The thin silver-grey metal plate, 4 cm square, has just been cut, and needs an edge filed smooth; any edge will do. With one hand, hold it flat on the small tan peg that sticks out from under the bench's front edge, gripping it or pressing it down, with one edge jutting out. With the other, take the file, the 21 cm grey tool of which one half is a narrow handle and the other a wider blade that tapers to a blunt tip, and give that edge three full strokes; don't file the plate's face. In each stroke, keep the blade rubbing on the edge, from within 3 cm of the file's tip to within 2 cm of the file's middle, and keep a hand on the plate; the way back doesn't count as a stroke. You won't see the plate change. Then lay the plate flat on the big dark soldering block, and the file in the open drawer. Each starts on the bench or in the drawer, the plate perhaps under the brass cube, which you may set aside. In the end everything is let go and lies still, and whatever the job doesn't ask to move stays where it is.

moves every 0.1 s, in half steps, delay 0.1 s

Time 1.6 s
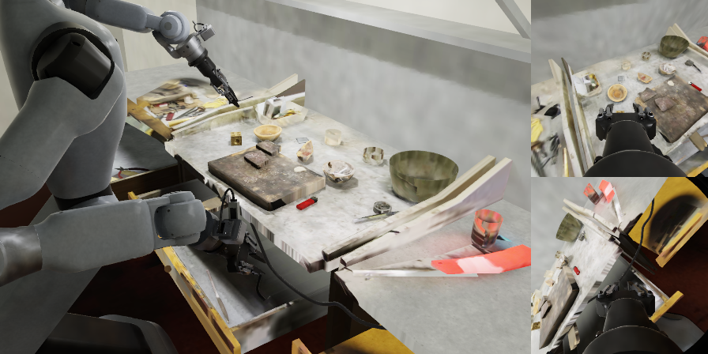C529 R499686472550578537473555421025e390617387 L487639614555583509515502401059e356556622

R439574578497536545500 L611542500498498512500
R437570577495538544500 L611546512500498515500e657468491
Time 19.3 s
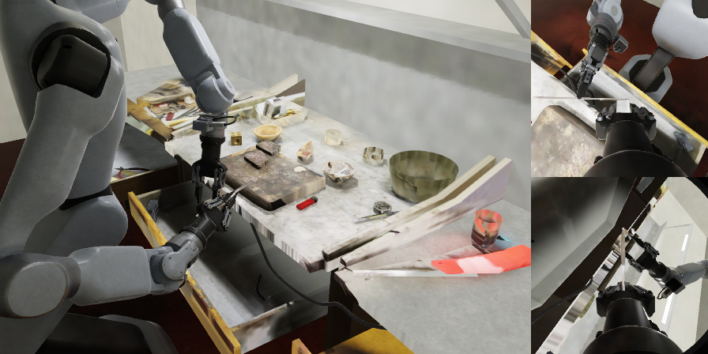C529 R482661519549483586438424520008e402625390 L460679526491595471406501533039e428544601

R461538511502504501494 L507502506
R462536509504506499494e452516542 L507502506
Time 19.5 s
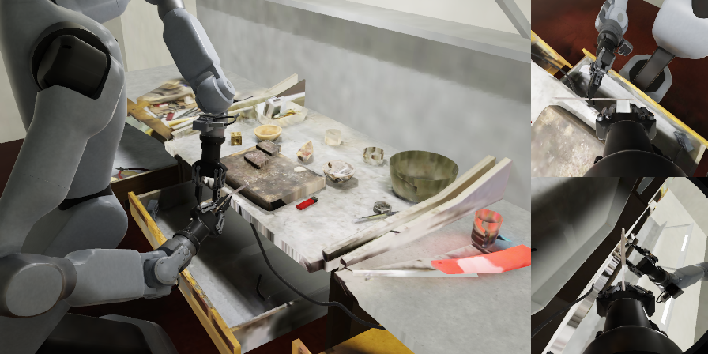C529 R478665520550482585438424520008e398626393 L460679526491595471406501533039e428544601

R461536511504506501494e448516547 L505502506
R464538508504506501493 L505502506
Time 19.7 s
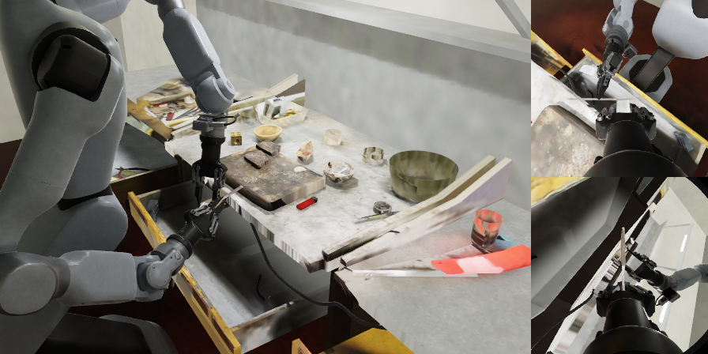C529 R474668521551481584438424520008e394628397 L460679526491595471406501533039e428544601

R474530505 L505502506
R480524504 L507502506
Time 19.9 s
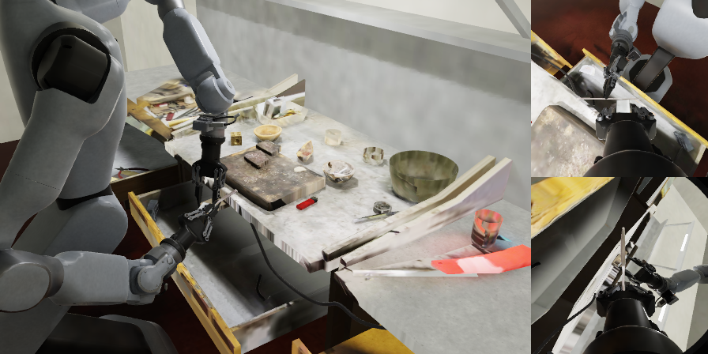C529 R470671522552480583439424520008e392629400 L460679526491595471406501533039e428544601

R491510502e486502512 L507502506
R495504503e486500511 L505502506
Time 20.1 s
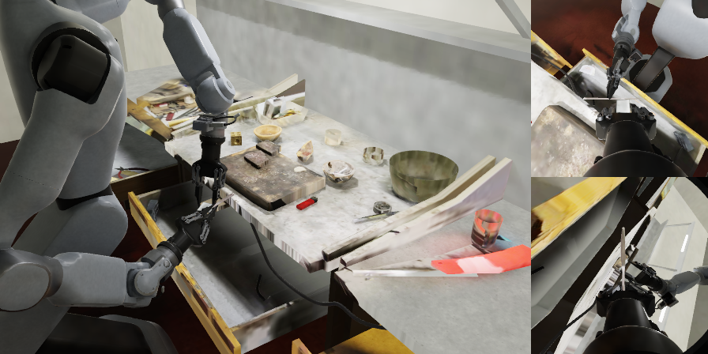C529 R469672522552479583438424520008e391629401 L460679526491595471406501533039e428544601

L505502506
L505502506
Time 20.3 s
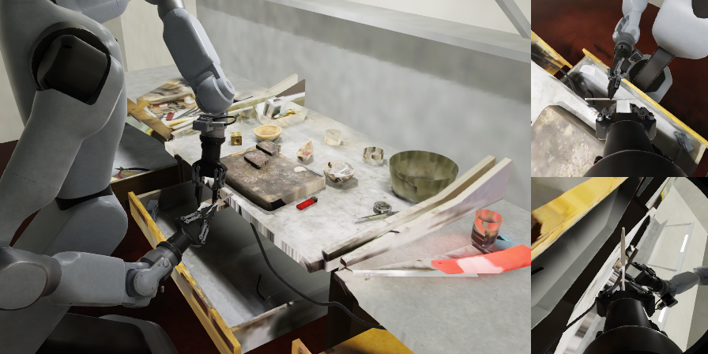C529 R469672522552479583438424520008e390629402 L460679527491595471406501533039e428544601

L507502506
L507502506
L505502506
L505502506
R496502484 L505494506
R495502469499502502494 L507484506
